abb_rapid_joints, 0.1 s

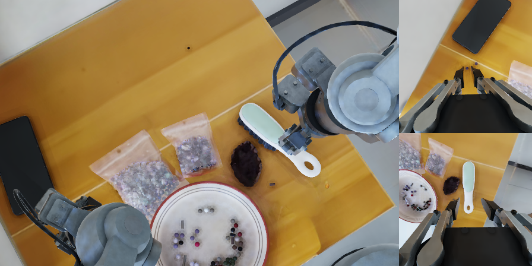R joints 38 36 -104 128 147 0 57, 324 -186 109, 15 -1 -99, -9 -100 0, 53. L joints -7 -55 78 -90 -128 0 -56, 539 154 14, 42 8 -91, 18 -98 0, 16. Camera 256 143 1139, 18 -22 -96, -77 -63 0
T_ROB_R: MoveAbsJ [37.7,36.3,-103.6,127.9,147.5,0.0,57.2], vmax, fine, tool0;
T_ROB_R: g_MoveTo 53.1;
T_ROB_L: MoveAbsJ [-7.2,-55.3,77.5,-90.1,-127.9,0.5,-56.4], vmax, fine, tool0;
T_ROB_L: g_MoveTo 15.8;

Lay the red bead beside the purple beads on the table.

T_ROB_R: g_MoveTo 54.3;
T_ROB_L: MoveAbsJ [-7.2,-55.5,77.5,-90.0,-128.1,0.5,-56.5], vmax, fine, tool0;
T_ROB_L: g_MoveTo 21.4;
